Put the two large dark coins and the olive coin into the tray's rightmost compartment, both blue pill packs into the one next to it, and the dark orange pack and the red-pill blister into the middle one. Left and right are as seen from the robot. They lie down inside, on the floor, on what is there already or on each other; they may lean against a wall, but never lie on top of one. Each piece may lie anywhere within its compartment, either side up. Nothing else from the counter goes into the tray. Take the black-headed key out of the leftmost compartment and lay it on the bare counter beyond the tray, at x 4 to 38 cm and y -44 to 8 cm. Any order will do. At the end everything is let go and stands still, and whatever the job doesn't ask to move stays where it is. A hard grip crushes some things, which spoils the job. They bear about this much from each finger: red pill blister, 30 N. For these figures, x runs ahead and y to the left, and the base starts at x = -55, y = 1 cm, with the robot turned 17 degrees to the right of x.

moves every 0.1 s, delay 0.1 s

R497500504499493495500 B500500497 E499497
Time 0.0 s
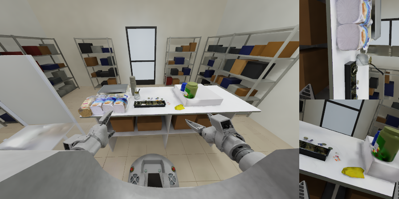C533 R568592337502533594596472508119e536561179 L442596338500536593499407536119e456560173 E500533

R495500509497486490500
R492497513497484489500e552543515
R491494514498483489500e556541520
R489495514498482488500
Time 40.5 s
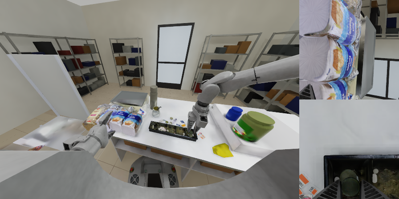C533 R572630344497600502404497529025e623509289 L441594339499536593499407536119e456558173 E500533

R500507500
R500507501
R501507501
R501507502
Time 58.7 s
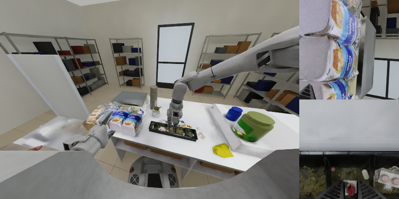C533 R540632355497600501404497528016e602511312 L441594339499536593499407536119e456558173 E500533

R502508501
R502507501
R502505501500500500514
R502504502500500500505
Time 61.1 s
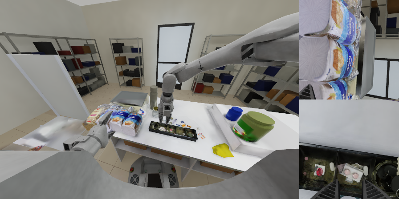C533 R522621359497600502401497512031e590507318 L441594339499536593499407536119e456558173 E500533

R475501501499496500500
R480501500500496500500
R481500500500496500500
R483499501500496500500
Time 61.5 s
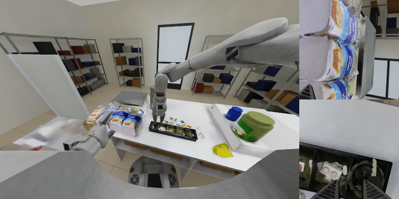C533 R513622360498600501400497506031e582509322 L441594339499536593499407536119e456558173 E500533

R486499500499496500500e485496504
R489499500e487494503
R491498502500498500500
R492498501500498500500
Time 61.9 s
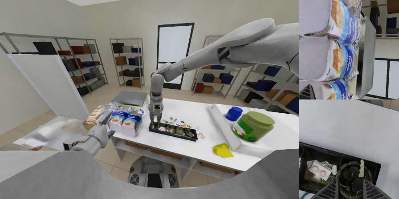C533 R508622360498600501400498502031e576508323 L441594339499536593499407536119e456558173 E500533

R493498500500498500500
R493499500500498501500
R493499500500498501500
R493499501500498500500
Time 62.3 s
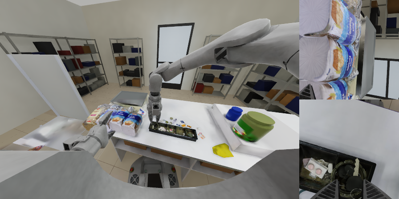C533 R506622361498600501400498499031e575508324 L441594339499536593499407536119e456558173 E500533

R494499500e493495501
R497499500e496495500
R498497501
R498497500
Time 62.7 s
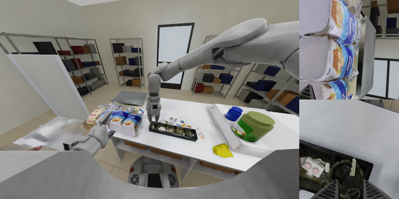C533 R505622361498600501400498497031e572508324 L441594339499536593499407536119e456558173 E500533

R498498500
R499498500
R499498500
hold
hold
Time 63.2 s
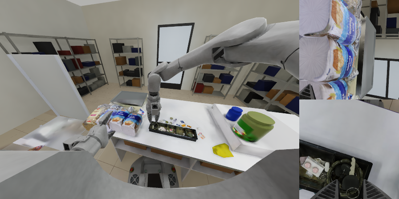C533 R504622361498600501400498498031e572508324 L441594339499536593499407536119e456558173 E500533

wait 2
R500508501
R499516503
R500518502
R502515500
